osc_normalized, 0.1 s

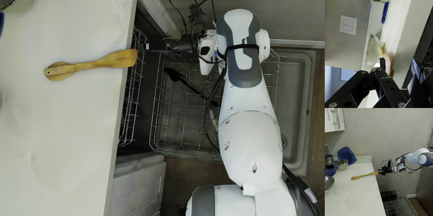R 707 287 1, 1 100 1, 20 1 -98, 44. Camera 455 0 856, 8 25 -96, 3 -97 -25

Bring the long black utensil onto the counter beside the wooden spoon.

[-0.007, -0.013, 0.000, -0.005, -0.117, -0.010, -0.01]
